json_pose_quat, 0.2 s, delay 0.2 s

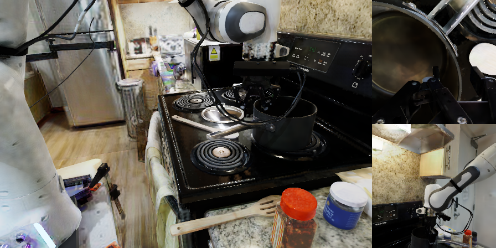R 613 25 95, 0 0 -100, -73 68 0, 46. Camera 155 -475 394, 36 82 -45, 90 -43 -6
{"arm": {"position": [0.613, 0.025, 0.095], "rotation": [0.001, 0.399, -0.917, -0.001], "gripper": 0.046}}

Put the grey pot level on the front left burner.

{"arm": {"position": [0.613, 0.024, 0.096], "rotation": [0.002, 0.399, -0.917, -0.001]}}
